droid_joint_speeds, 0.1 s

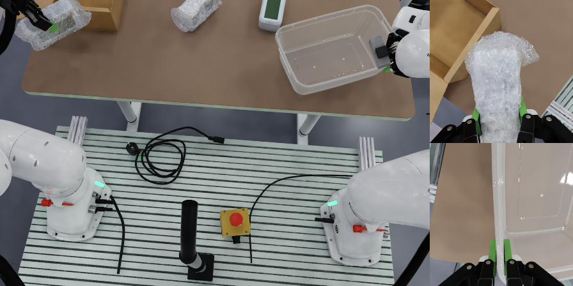R joints 22 -35 -36 -161 -21 139 -105, 381 -463 89, 16 7 -98, 91 37 18, 12. L joints -13 -39 31 -152 4 128 61, 393 485 159, 21 -23 -95, -74 -67 0, 48. Camera -217 -9 948, 35 2 -94, 8 -100 1

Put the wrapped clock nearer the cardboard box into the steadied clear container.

[0.00, 0.00, 0.00, 0.00, 0.00, 0.00, 0.00, 1.00, -0.03, -0.05, -0.17, -0.05, -0.04, 0.00, -0.16, 0.92]
